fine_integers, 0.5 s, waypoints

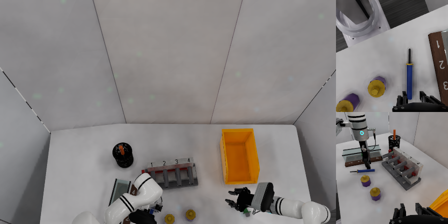R 339 -192 149, 33 63 -70, 88 -47 0, 30. L 329 114 53, 0 0 -100, 39 92 0, 28. Camera 56 58 1359, 48 -2 -88, -3 -100 0
33878,-19228,14942,-22134,-13299,-9249,3004,32884,11409,5274,6187,30780,-40,2772

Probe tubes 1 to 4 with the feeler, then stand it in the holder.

33941,-19280,14943,-22147,-13294,-9252,3017,32877,11209,1474,6332,30786,110,2328
